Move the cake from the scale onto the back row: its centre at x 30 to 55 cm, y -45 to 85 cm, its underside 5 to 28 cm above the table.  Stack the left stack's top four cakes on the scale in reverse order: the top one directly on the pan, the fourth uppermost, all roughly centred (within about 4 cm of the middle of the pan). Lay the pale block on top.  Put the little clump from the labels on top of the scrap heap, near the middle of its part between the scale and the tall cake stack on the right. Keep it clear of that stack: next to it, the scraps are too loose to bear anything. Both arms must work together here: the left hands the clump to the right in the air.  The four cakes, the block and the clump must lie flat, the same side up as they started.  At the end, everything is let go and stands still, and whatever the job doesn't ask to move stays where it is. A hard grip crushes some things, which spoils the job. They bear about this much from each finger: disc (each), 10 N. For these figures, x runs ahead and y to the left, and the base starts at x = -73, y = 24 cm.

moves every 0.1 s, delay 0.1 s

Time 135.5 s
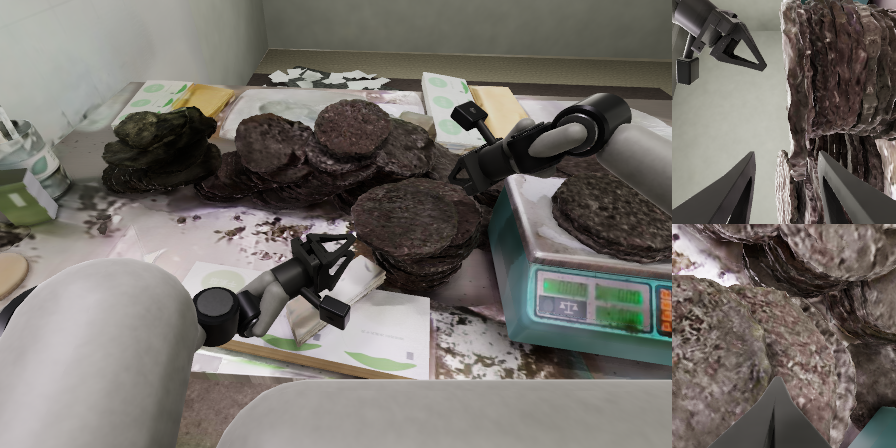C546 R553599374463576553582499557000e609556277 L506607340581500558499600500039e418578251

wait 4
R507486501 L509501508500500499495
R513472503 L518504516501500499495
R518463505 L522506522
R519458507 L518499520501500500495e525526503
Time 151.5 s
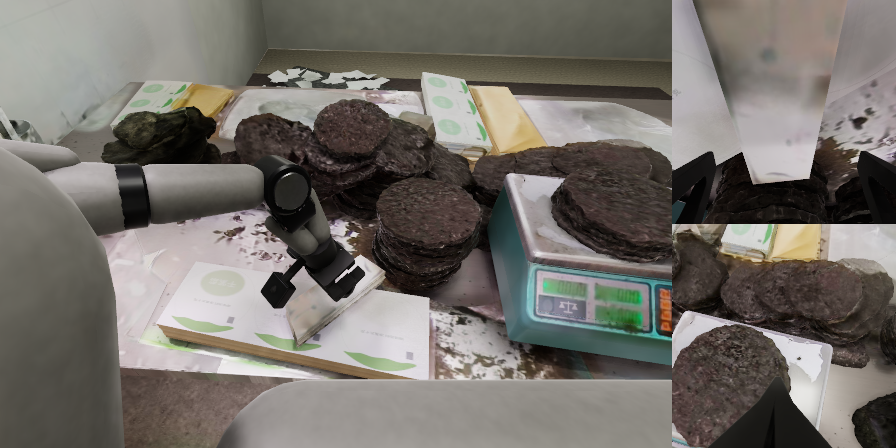C546 R650550352493567574600500509000e612499241 L497629336520596517434500575089e429540288

L505515502
L504514502
L504509498
L504507499
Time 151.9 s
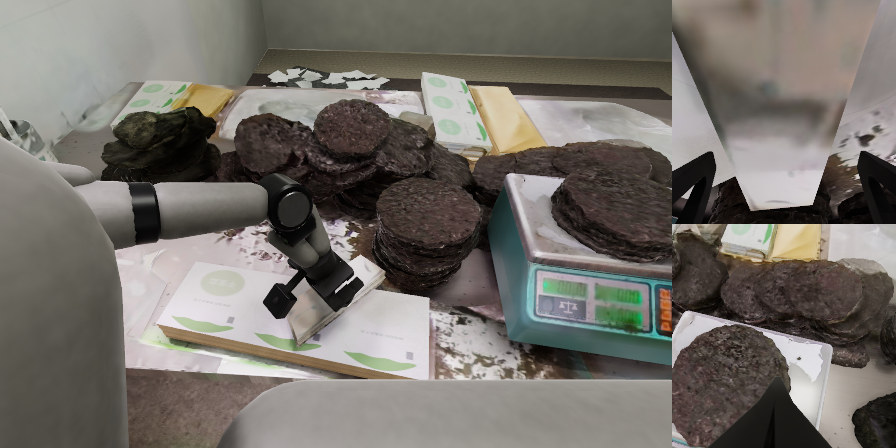C546 R650550352493567574600500509000e612499241 L497635336519597518434499575089e429543289

L504507501
L504508500
L505507499
L505506500
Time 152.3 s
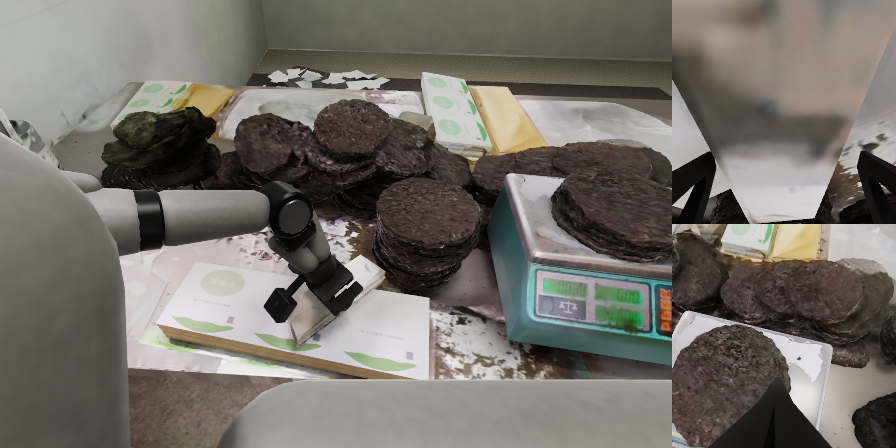C546 R650550352493567574600500509000e612499241 L497638336519597518434499575089e430545289

L505505500
L505505499
L504505499
L504503499
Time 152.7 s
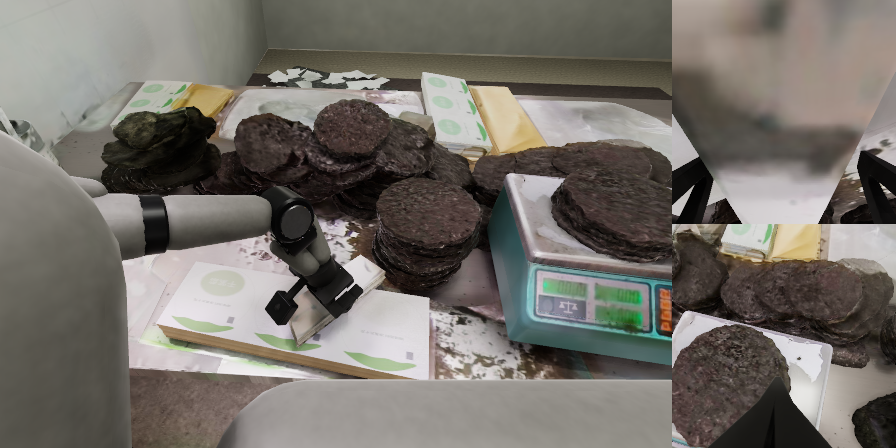C546 R650550352493567574600500509000e612499241 L497640336519596518434499575089e430547289

L504501500500500499460
L504500500500500499460
L503499501500500500472
L502499502500500500479
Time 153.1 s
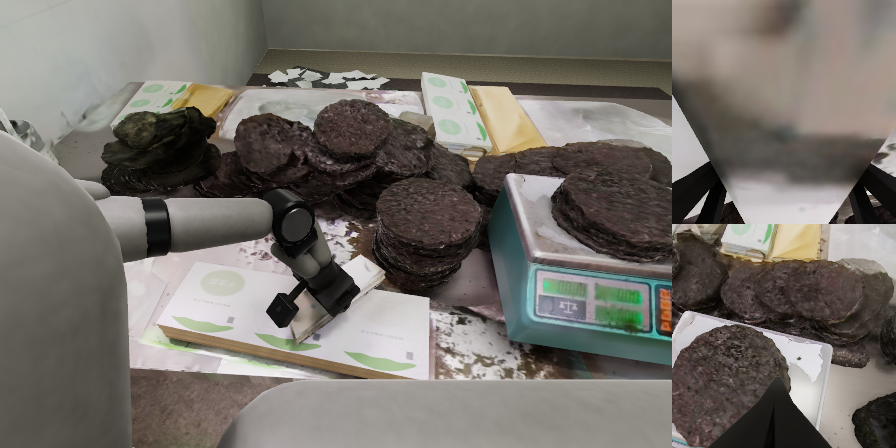C546 R650550352493567574600500509000e612499241 L498641335520597517434501575071e431547289

L503499502500500500479
L502499502501499500478
L501499501
L501499502
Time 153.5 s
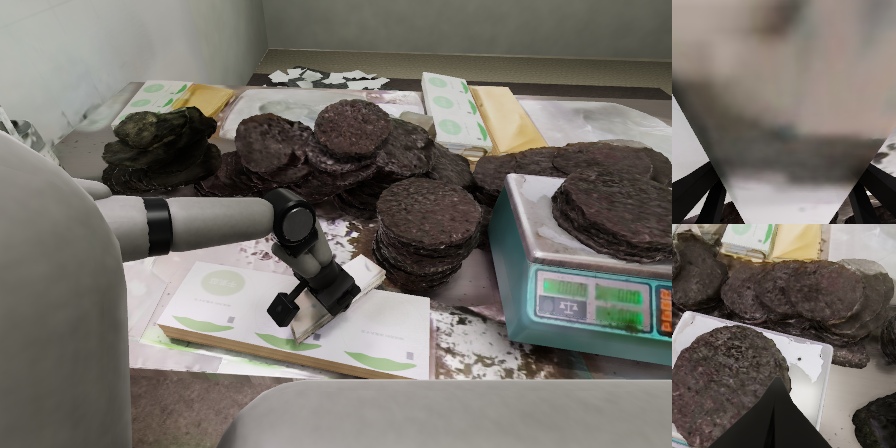C546 R650550352493567574600500509000e612499241 L498641335520597517434501575071e431547289

hold
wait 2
L501493501
L501487501
L500477501
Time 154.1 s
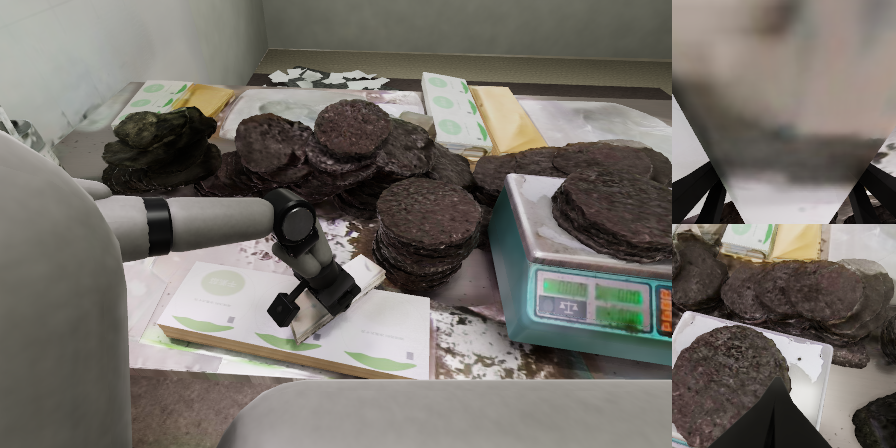C546 R650550352493567574600500509000e612499241 L498641335520597517434500575071e431547289

L501467501
L503447505
L502433508503501498490
L504424510503501498490
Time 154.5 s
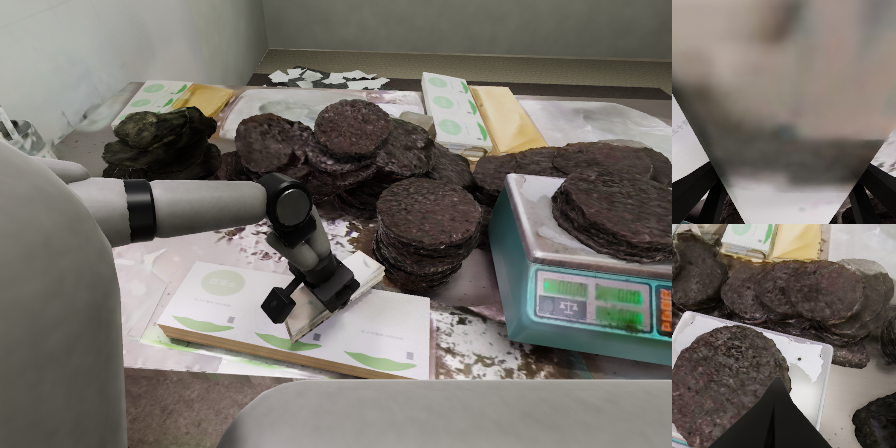C546 R650550352493567574600500509000e612499241 L497630332518597514434502575071e429540288

L502426511504500499490
L508430509503500499490
L514434509
L524437515503501499490
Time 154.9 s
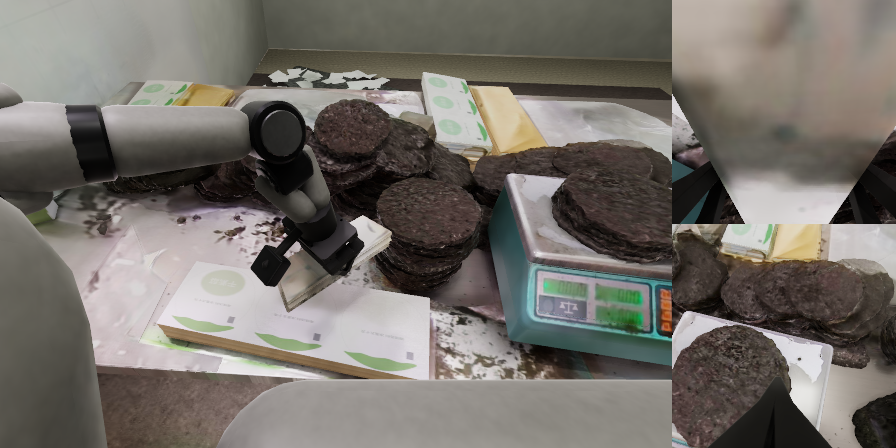C546 R650550352493567574600500509000e612499241 L497606333519597514433502575071e428526286

L533438519504501499490
L542444522504501499490
L546448522503502499490
L546460520503498499490
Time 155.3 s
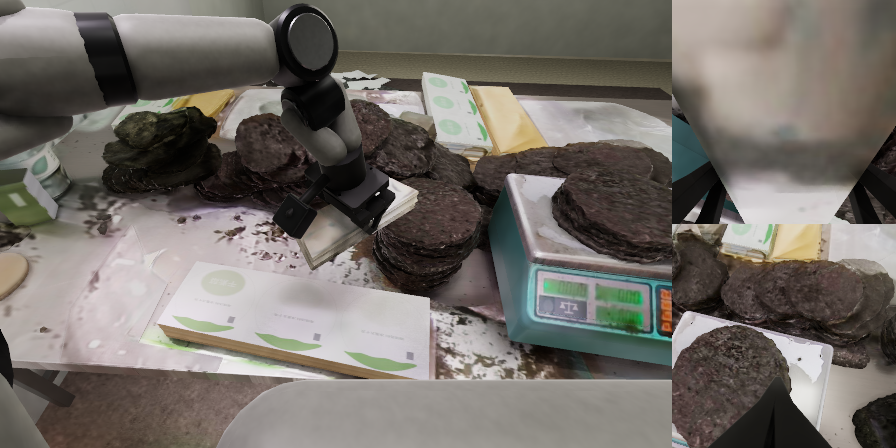C546 R650550352493567574600500509000e612499241 L508588339518597515433501574071e436517291

L543469516503494498490
L535477513502493499490
L534482513502491499490
L538484516502488499490
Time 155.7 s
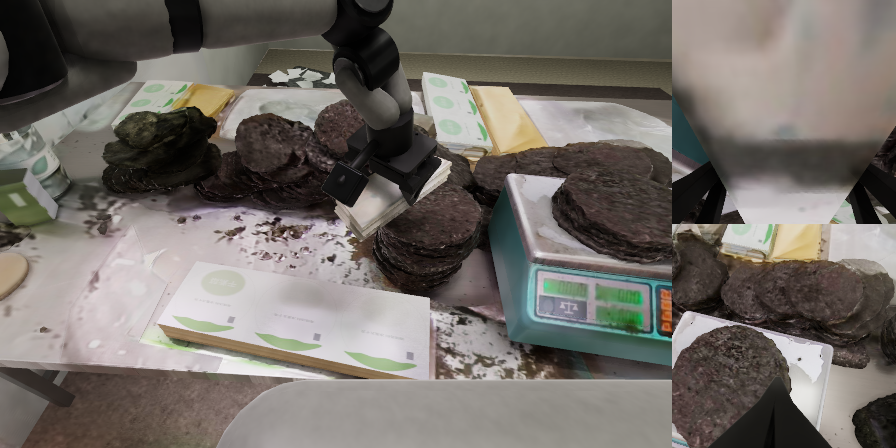C546 R650550352493567574600500509000e612499241 L521581345517597517427501568071e449511296

L538485513502489498490
L538486513502489498490
L539489513502488499490
L536490515502488499490
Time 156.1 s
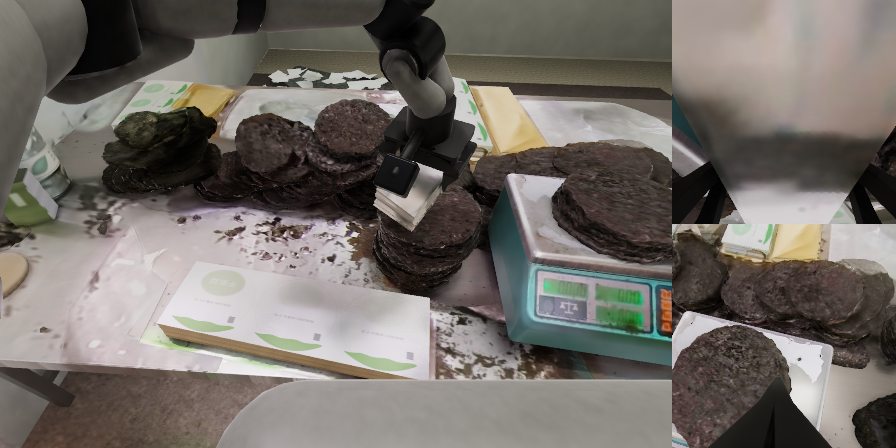C546 R650550352493567574600500509000e612499241 L534580350513597520416501554071e461508299

L539489512502489498490
L538489512501488499490
L536489512501489499490
L526489506501494498490
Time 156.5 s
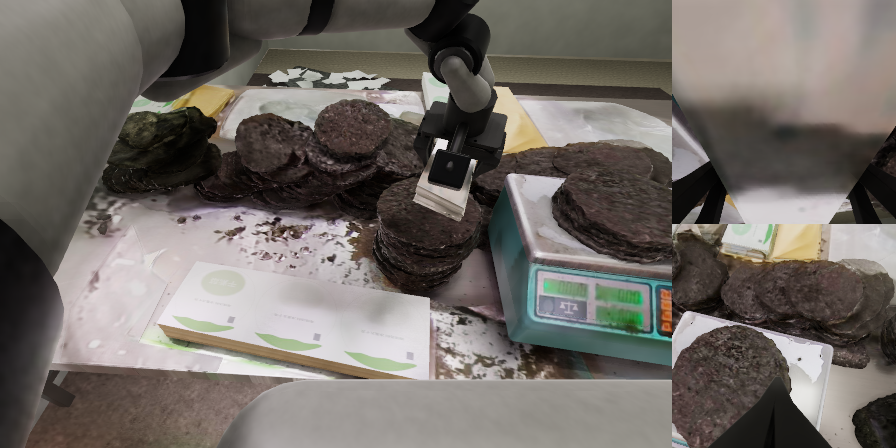C546 R650550352493567574600500509000e612499241 L546580356508597523408499539071e473509301

L524488504501495497490
L521489506501494498490
L520489509501493498490
L520489504501495497490
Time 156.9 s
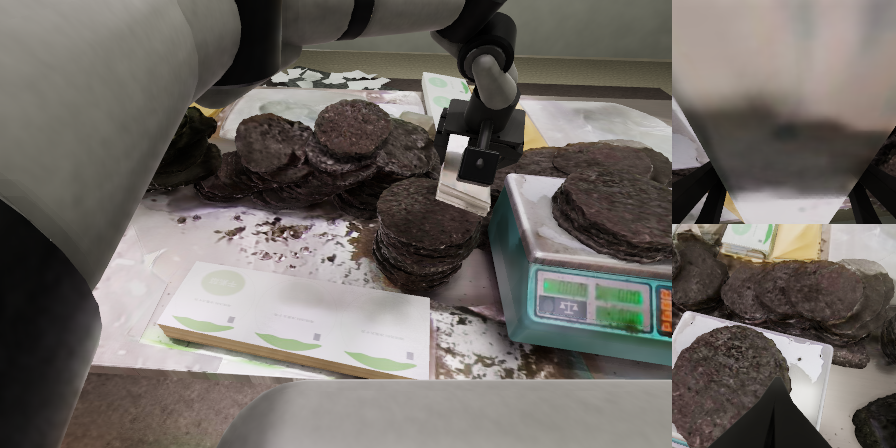C546 R650550352493567574600500509000e612499241 L552580359506597524405498531071e480510301

L518489502500496497490
L515489502500497497490
L512489503501497498490
L511490503501498498490
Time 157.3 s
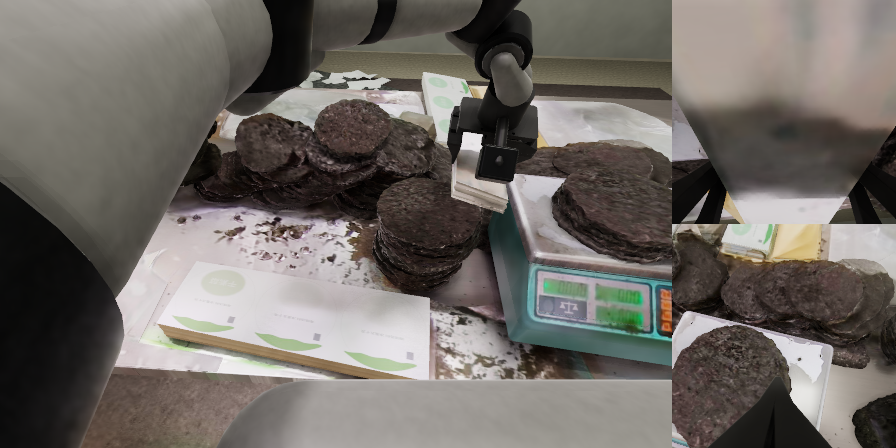C546 R650550352493567574600500509000e612499241 L556579360505597524404499526071e484512302

L512490502500498498490
L511490502500498497490
L511490502501498498490
L509490502501498498490
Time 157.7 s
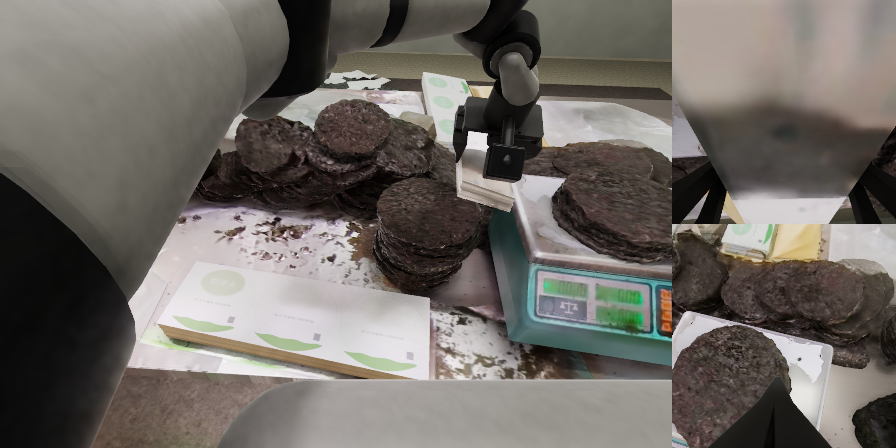C546 R650550352493567574600500509000e612499241 L558580361505597524403499524071e487512302

L508489501
L506489500
L506489501
L506489501
L505489501
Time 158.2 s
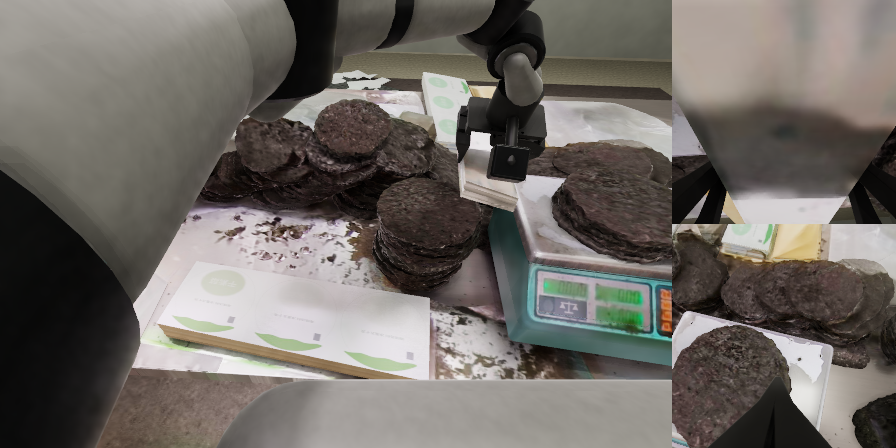C546 R650550352493567574600500509000e612499241 L559579361504597525403499523071e488512302

L504492500
L502495500
L502496500
L501497500
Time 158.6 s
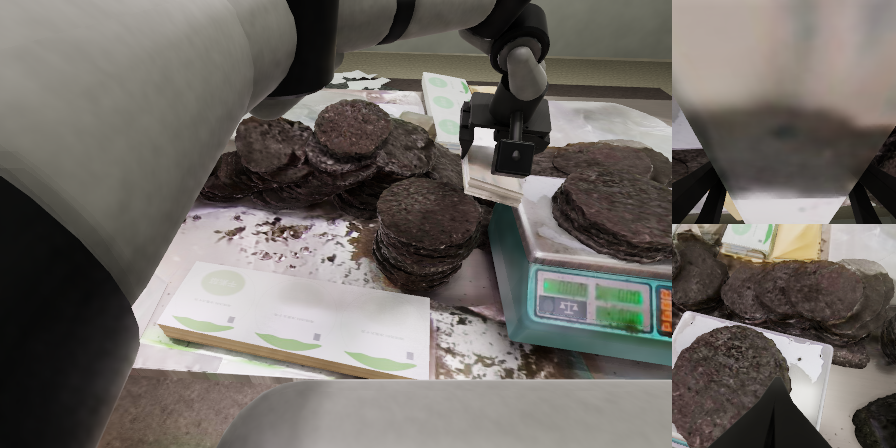C546 R650550352493567574600500509000e612499241 L560578361506597525402500522071e488512301

L501497500
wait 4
B501495497
B502490495
B502485495
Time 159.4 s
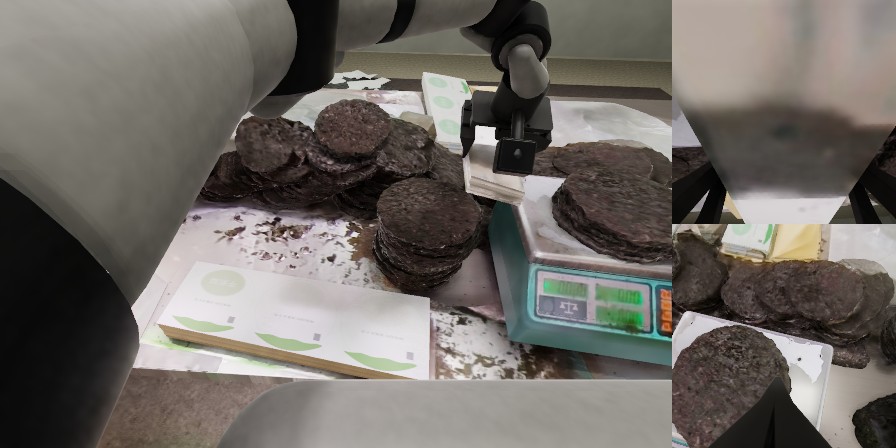C546 R650550352493567574600500509000e612499241 L561577361506597525402500522071e488512301

B503482494
B503481493
B503481493
B503481493
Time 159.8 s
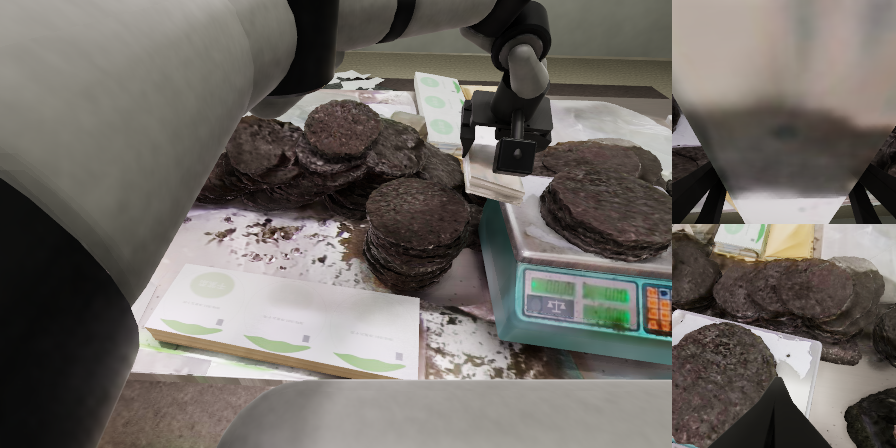C546 R651553354493567574600500509000e613502243 L562580363506597525403500522071e489515303

B503481493
B504481493
B504481493
B504481493
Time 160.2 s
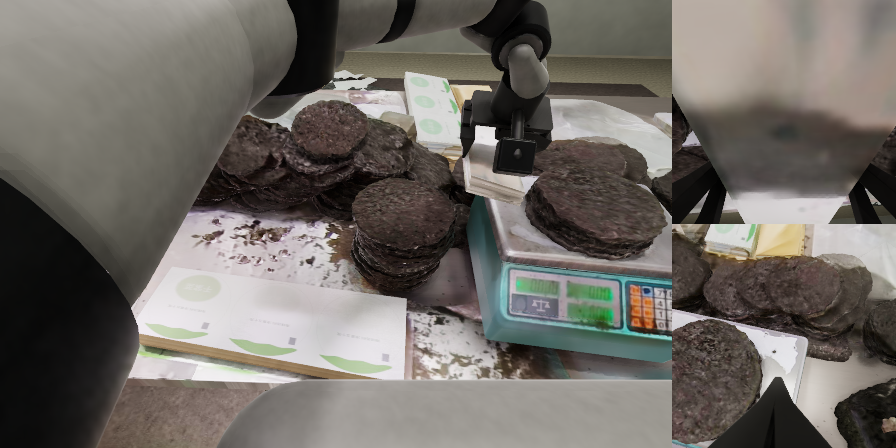C546 R655548353492567574599500510000e619497242 L566576361506597525402500521071e494510301

B503481493
B503481493
B503481493
B503481494
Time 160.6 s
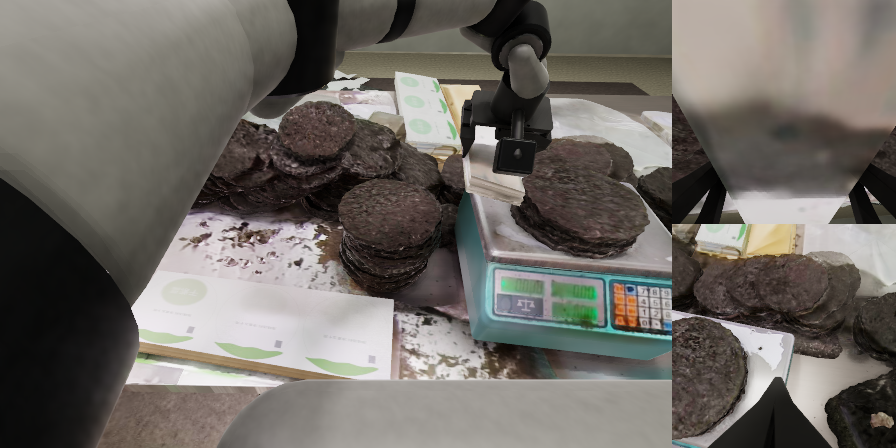C546 R652550352493567574600500509000e614499241 L563578362506597525403500523071e490512302

B504482493
B504482493
B504482493
B503481493
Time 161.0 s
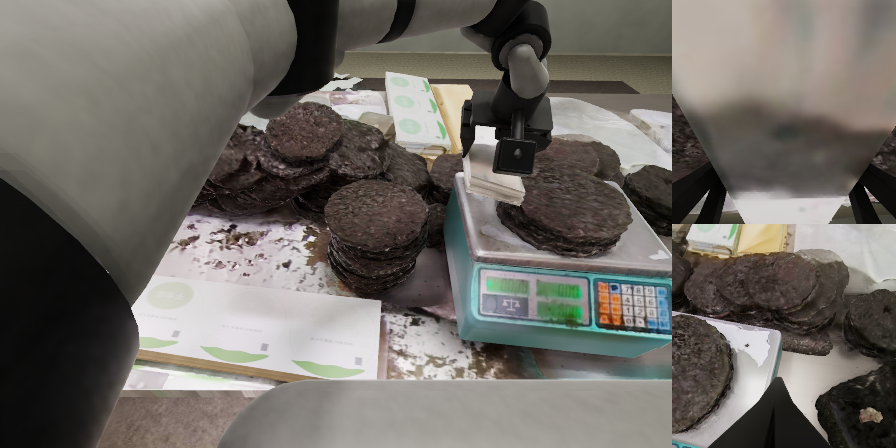C545 R650551356492567574599500510000e613500245 L561578365506597525402500521071e489513304

B503481493
B503481493
B503481493
B503481493
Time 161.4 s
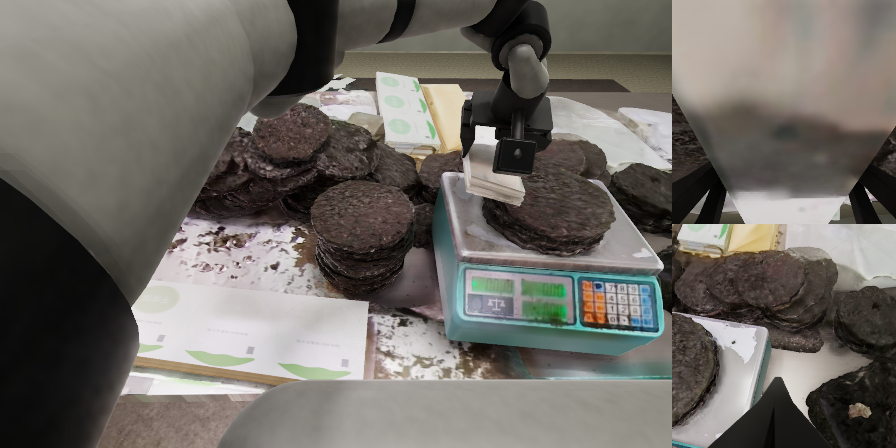C545 R651552350494567574600500507000e611501240 L562580361506597525403500524071e488515303

B504481494
B504481494
B504481493
B503481493
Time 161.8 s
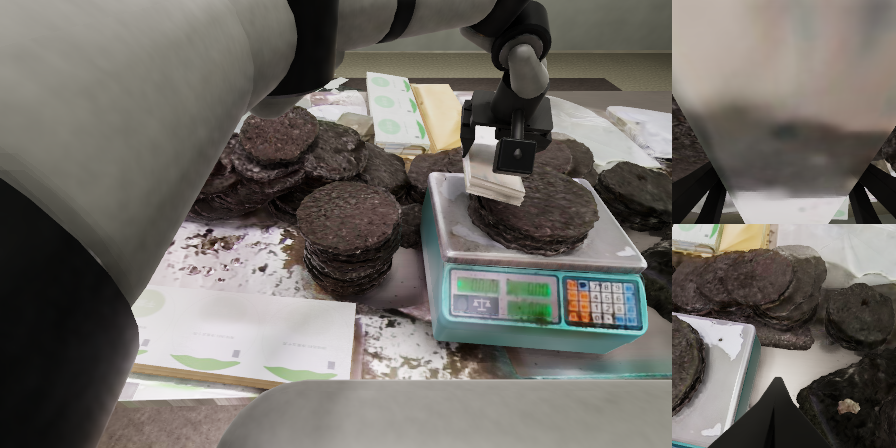C546 R650552359494567574600500508000e611501249 L561580369506597525403500523071e487514311

B503481493
B503482493
B504482493
B504482493
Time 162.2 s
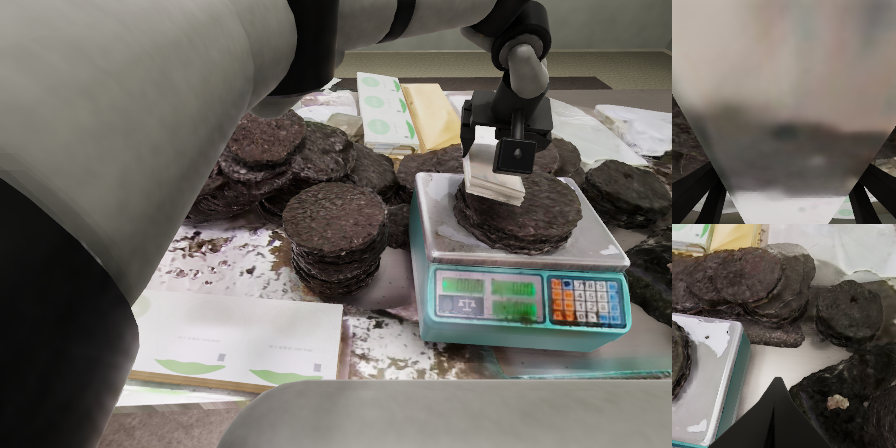C546 R650551355493567574600500509000e612500244 L561578364506597525403500522071e488513305

B504481493
B503481493
B503481493
B503481494
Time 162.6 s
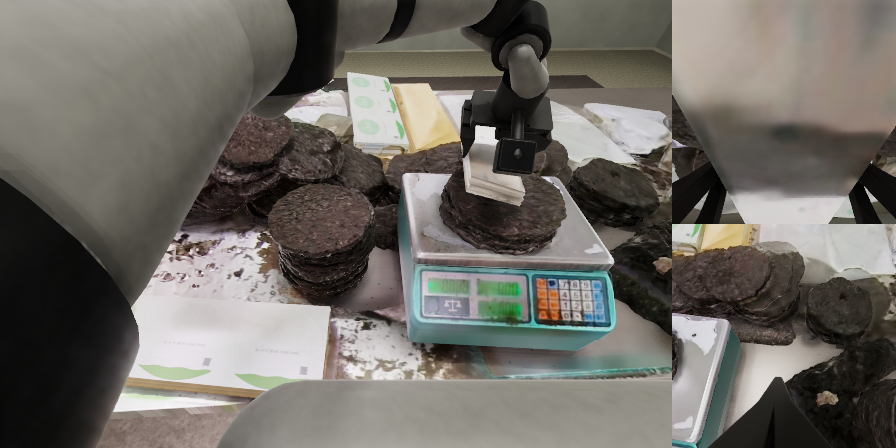C546 R654551359493567574600500509000e616500249 L565578369506597525403500523071e492513310

B503481494
B504481493
B504481493
B504481493
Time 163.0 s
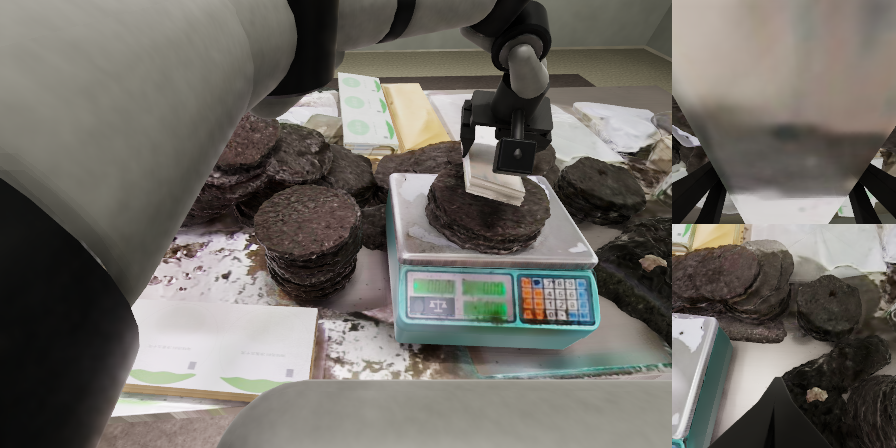C546 R652551352493567574600500509000e613500241 L562578362506597525403500523071e489513302

B503481493
B503482493
B503487495
B502492497
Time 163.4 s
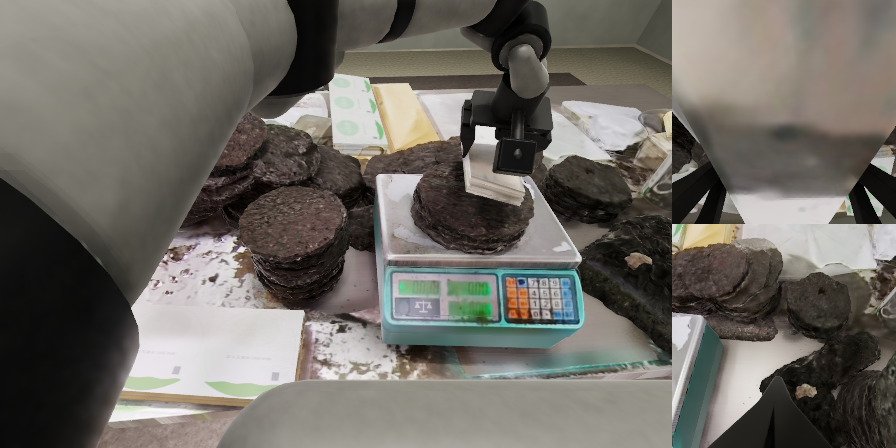C546 R650548354493567574600500509000e612497243 L561575363506597525402500522071e488510303

hold
hold
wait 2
L499513500
L499524500
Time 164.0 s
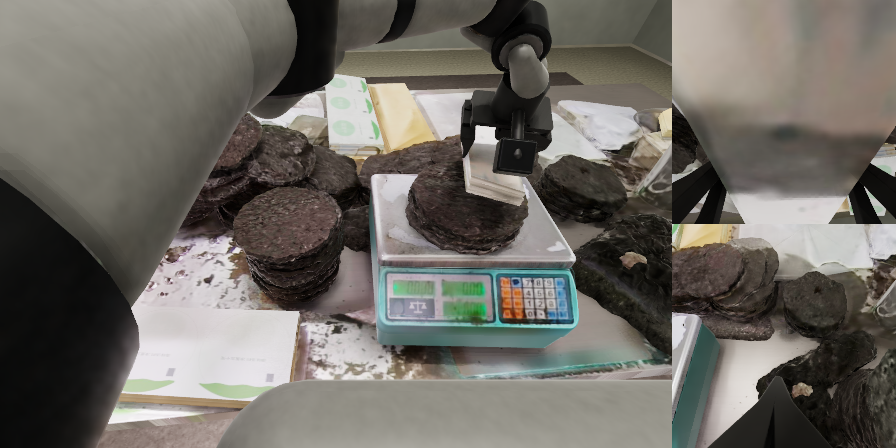C546 R653551355493567574600500509000e615500244 L564579364506597525402500522071e491514305

L498530500
L498526499
L501517499
L502515498
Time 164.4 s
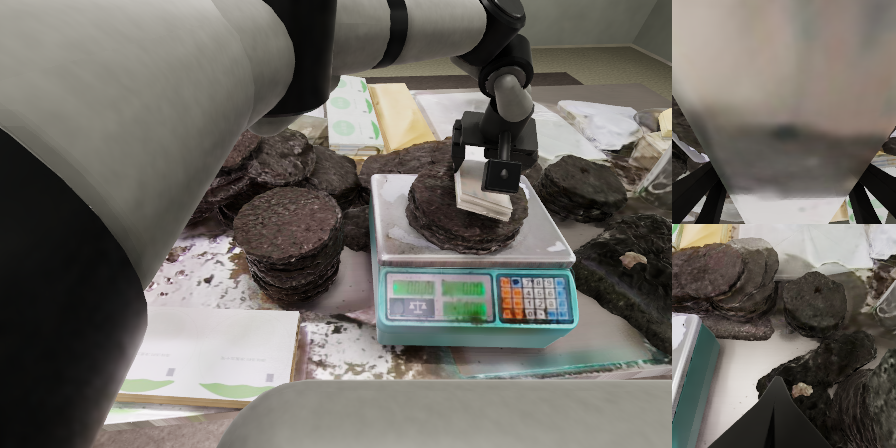C546 R653551355493567574600500509000e615500244 L563587365505597525402500521071e490517306

L502514498
L501513498
L501508498
L501507499
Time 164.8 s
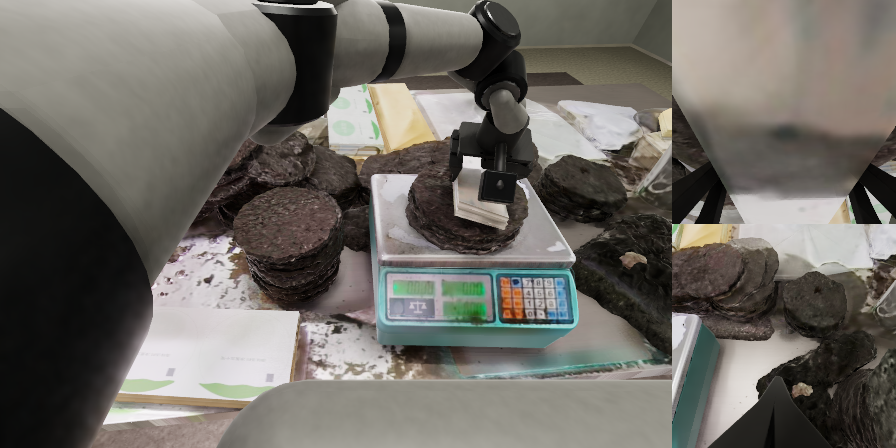C546 R653551355493567574600500509000e615500244 L563591364506597525402500522071e491519306

L501507499
L501509499
L501509499
L501509499
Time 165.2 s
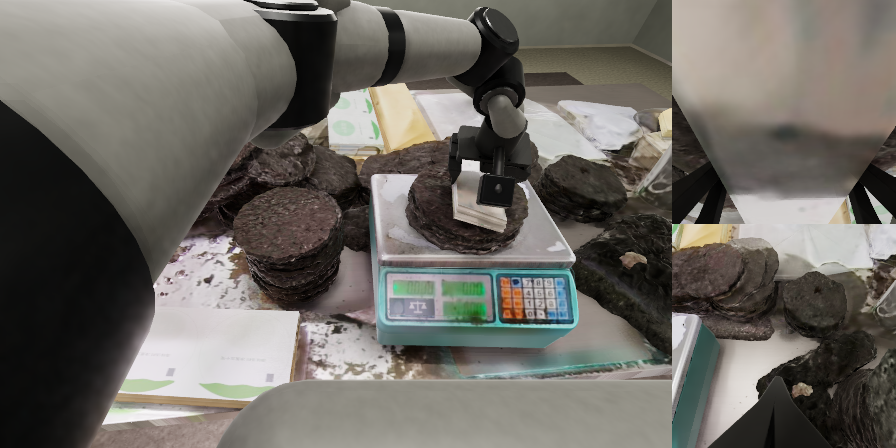C546 R653551355493567574600500509000e615500244 L563593364506597525402500522071e491520307

L501508499
L501507498
L501505498
L501505498
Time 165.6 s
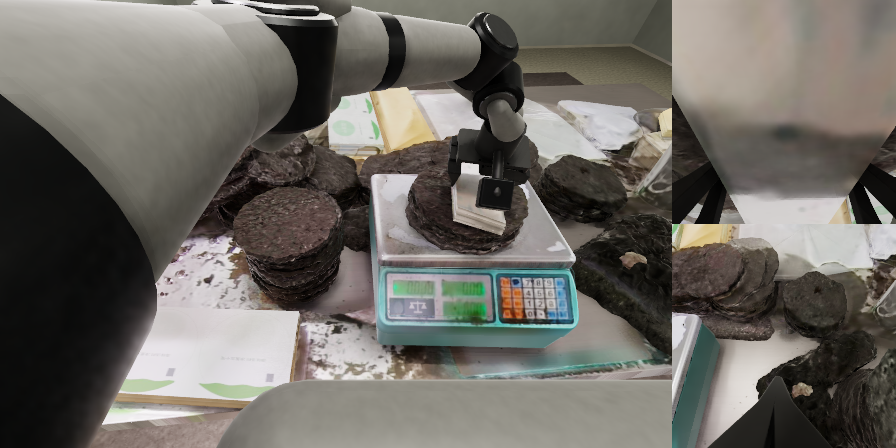C546 R653551355493567574600500509000e615500244 L563594364506597525402500522071e491521307

L501505498
L501505498
L501503498
L501502498
L500501498
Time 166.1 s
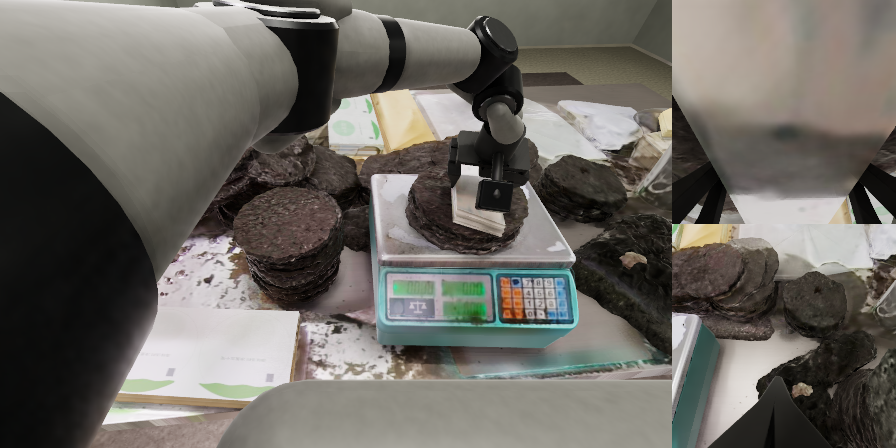C546 R653551355493567574600500509000e615500244 L563595364506597525402500522071e491521307

hold
hold
hold
L499500500500500500521
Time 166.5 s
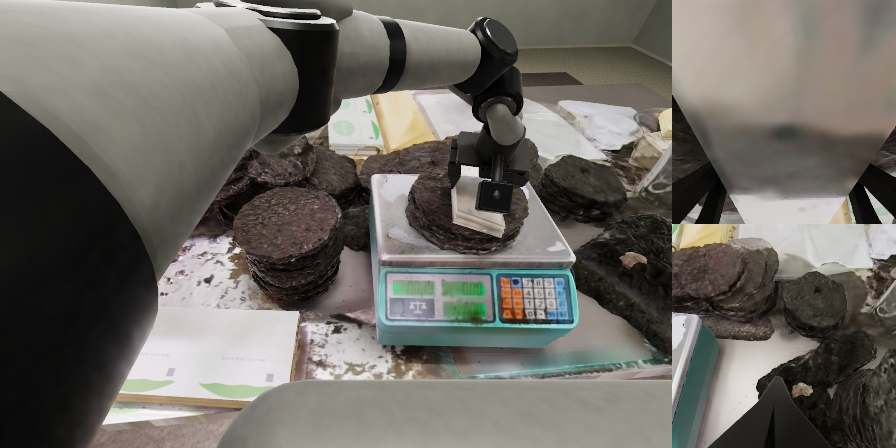C546 R653551355493567574600500509000e615500244 L563595364506597525402500522071e491521307

L499500500500500500520
L499500500500500500518
hold
hold
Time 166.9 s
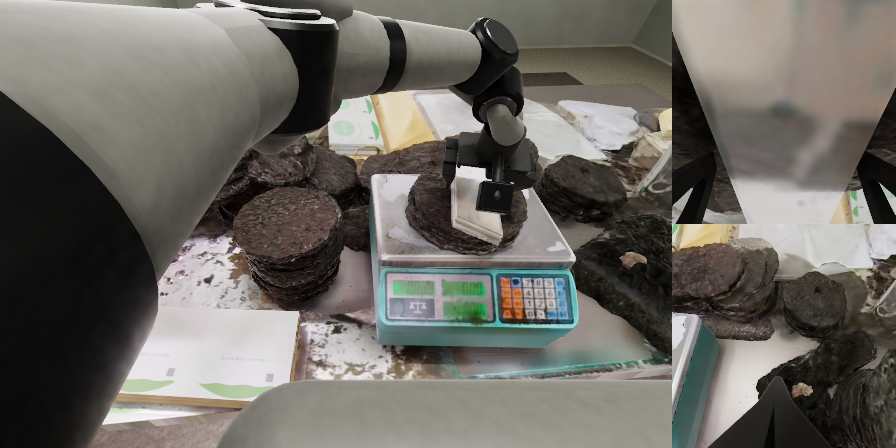C546 R653551355493567574600500509000e615500244 L564595364506597525403501522089e491521307

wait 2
L499479500
L498459500
L493450495
L487456488
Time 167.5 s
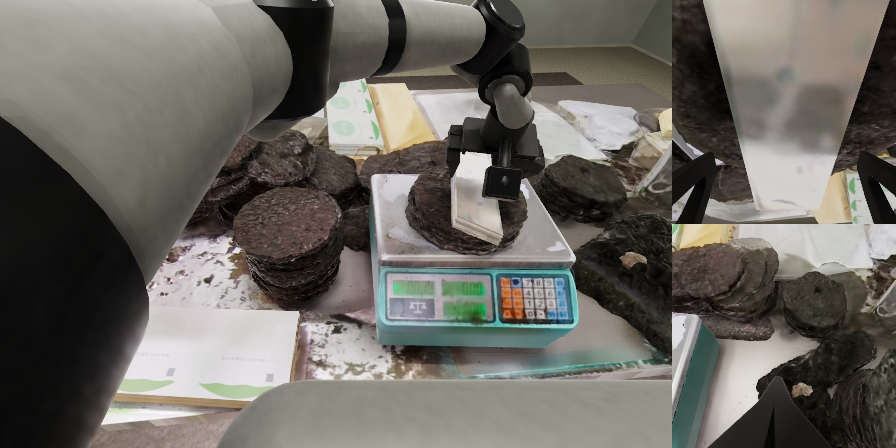C546 R653551355493567574600500509000e615500244 L564586363507597525403502522089e489517306

L479464483
L474465484
L480479491
L489492500
